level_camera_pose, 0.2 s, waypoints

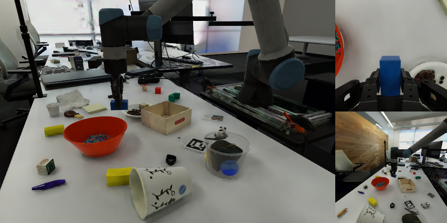R -174 270 730, 0 100 0, -10 0 100, 28. Camera 358, 0 39 92, 100 0 0
R457568433500600500490500600028

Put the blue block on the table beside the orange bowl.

R451573432500600500490500600001
